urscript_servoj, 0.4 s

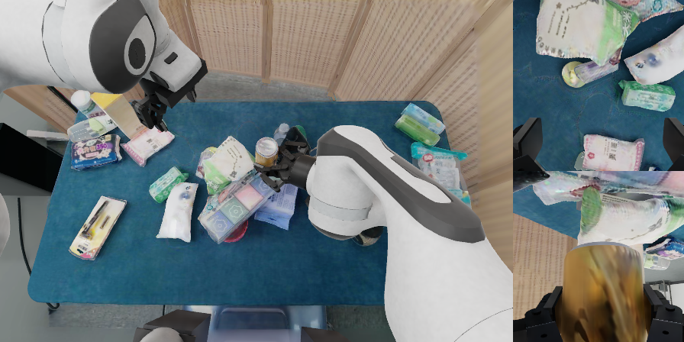R joints 24 -1 -3 -139 106 145 3, 516 25 244, 42 75 -51, -87 48 -1, 50. L joints 6 -3 -9 -110 0 106 71, 543 223 371, -1 0 -100, -88 48 1, 85. Camera 244 12 848, 36 5 -93, 12 -99 -1
servoj([0.4109, -0.0251, -0.0498, -2.4335, 1.8466, 2.5298, 0.0489]) # right
rq_move(104) # right
servoj([0.1084, -0.0576, -0.1564, -1.9138, -0.0064, 1.8548, 1.2406]) # left
rq_move(0) # left

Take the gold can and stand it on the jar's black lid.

servoj([0.3561, -0.1083, -0.1010, -2.5344, 1.7583, 2.4603, 0.0496]) # right
rq_move(224) # right
servoj([0.1056, -0.0590, -0.1560, -1.9227, -0.0062, 1.8617, 1.2462]) # left
